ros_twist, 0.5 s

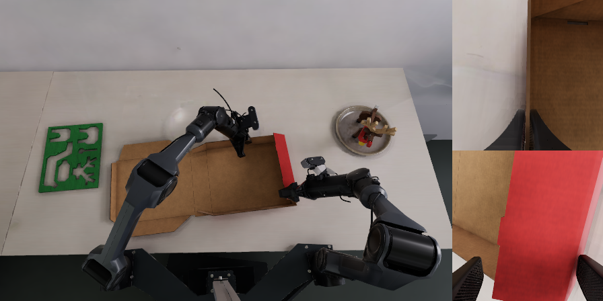R 216 -221 77, 10 63 -77, 27 -76 -59, 78. L 409 -98 37, 1 -52 -85, -99 -10 5, 3. Camera 7 -11 956, 37 -1 -93, -2 -100 0

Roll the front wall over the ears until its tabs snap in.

right_twist: {linear: {x: 0.010, y: -0.018, z: -0.008}, angular: {x: 0.19, y: 0.07, z: -0.17}}
right_gripper: {position: 0.060}
left_twist: {linear: {x: 0.000, y: 0.000, z: 0.000}, angular: {x: 0.00, y: 0.00, z: 0.00}}
left_gripper: {position: 0.000}
